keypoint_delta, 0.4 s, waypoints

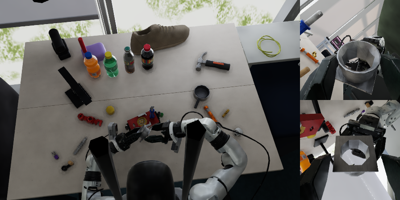R -8 874 288, -89 45 3, -29 -52 -80, 64. L -47 878 298, 84 -37 40, -4 -77 -63, 50. Camera 1047, -1 90 44, 100 1 0

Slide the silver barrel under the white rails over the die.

R517492500500500499500499499 L500500500502532526498468474
